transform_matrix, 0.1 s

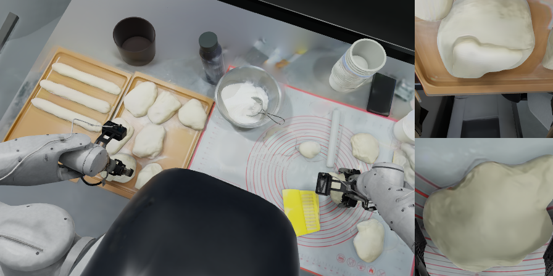R 399 -402 5, 1 4 -100, 99 14 2, 115. L 189 334 61, 6 0 -100, -2 -100 -1, 118. Camera 160 -5 1024, 23 9 -97, 36 -93 0
right matrix: -0.139 0.990 0.009 0.399 0.989 0.138 0.045 -0.402 0.043 0.015 -0.999 0.005; gripper: 0.115
left matrix: 0.998 -0.024 0.062 0.189 -0.025 -1.000 0.005 0.334 0.062 -0.006 -0.998 0.061; gripper: 0.118

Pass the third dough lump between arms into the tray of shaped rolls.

right matrix: -0.137 0.990 0.009 0.399 0.990 0.137 0.038 -0.404 0.036 0.014 -0.999 0.006; gripper: 0.109
left matrix: 0.998 -0.023 0.063 0.189 -0.023 -1.000 0.005 0.334 0.063 -0.006 -0.998 0.061; gripper: 0.119
